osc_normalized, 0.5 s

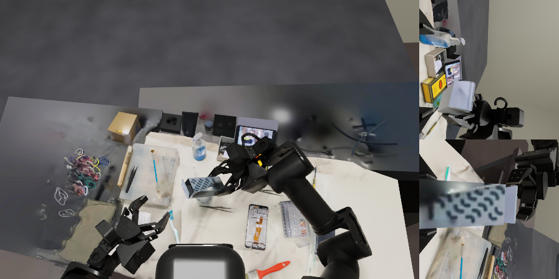R 390 -50 208, -31 78 -55, 95 32 -8, 53. L 326 125 235, 75 -65 -4, -64 -75 17, 85. Camera 48 -14 1179, 46 -2 -89, -4 -100 1

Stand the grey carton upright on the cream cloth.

[-0.186, 0.061, 0.318, 0.297, 0.167, 0.141, 0.78, -0.077, -0.212, 0.175, -0.187, -0.225, -0.255, -0.62]
